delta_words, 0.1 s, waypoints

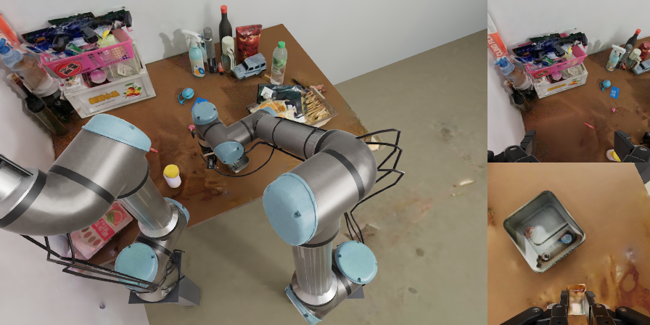R -118 982 551, 0 100 0, -3 0 -100, 21. L -534 332 514, -1 87 49, 100 -2 4, 87. Camera 1055, 0 87 49, 100 0 0

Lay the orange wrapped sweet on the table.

R left 2 down 4 near 2 tipaway 0 close 21
